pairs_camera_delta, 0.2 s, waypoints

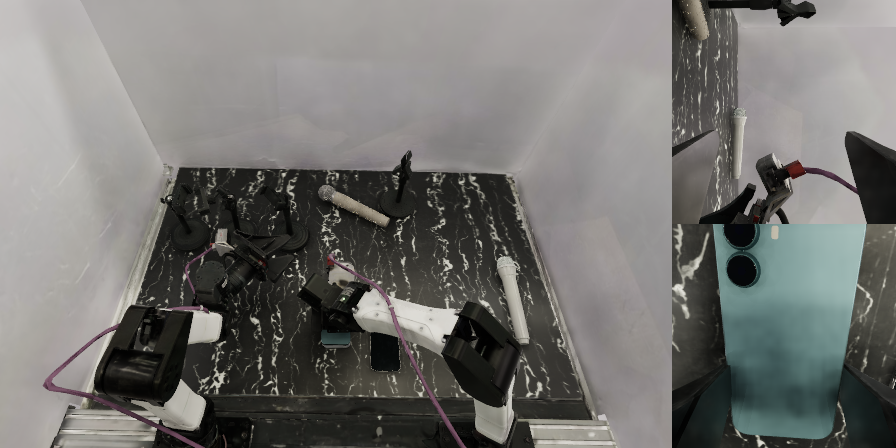R -1 243 925, -7 17 98, 100 2 6, 71. L -121 58 888, 60 -65 46, 2 -56 -83, 90. Camera 943, 2 -57 -82

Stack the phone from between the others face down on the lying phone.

R: position x=+7 y=+10 z=+15 rotation rx=+0.0 ry=+3.0 rz=+0.3 grip=-41 | L: position x=+0 y=+0 z=+0 grip=+1
